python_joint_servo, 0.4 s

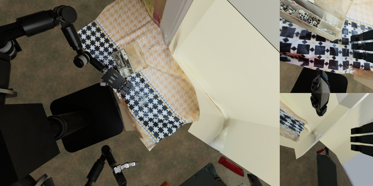R joints 95 -73 -123 -49 86 -126 -10, 344 -468 196, 92 0 -39, -1 100 -3, 114, tips -112 -40 144, -161 -174 131, -136 -196 131, -109 -214 123. L joints -152 -54 37 88 65 -38 52, 391 151 24, -5 25 -97, 91 -40 -15, 114, tips -112 42 144, -158 169 120, -133 191 123, -106 212 122. Camera 519 -35 1200, 2 4 -100, 93 -37 0
right.servo_j([1.661, -1.267, -2.153, -0.852, 1.505, -2.200, -0.182])
right.gripper.move(0.114)
right.move_thumb(-0.112, -0.040, 0.144)
right.move_index(-0.161, -0.174, 0.131)
right.move_middle(-0.136, -0.196, 0.131)
right.move_ring(-0.109, -0.214, 0.123)
left.servo_j([-2.647, -0.951, 0.650, 1.531, 1.141, -0.671, 0.902])
left.gripper.move(0.114)
left.move_thumb(-0.112, 0.042, 0.144)
left.move_index(-0.158, 0.169, 0.120)
left.move_middle(-0.133, 0.191, 0.123)
left.move_ring(-0.106, 0.212, 0.122)

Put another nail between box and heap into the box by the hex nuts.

right.move_index(-0.161, -0.173, 0.131)
right.move_middle(-0.136, -0.195, 0.131)
left.servo_j([-2.598, -1.012, 0.587, 1.592, 0.855, -0.818, 1.145])
left.move_thumb(-0.112, 0.043, 0.144)
left.move_ring(-0.107, 0.212, 0.121)
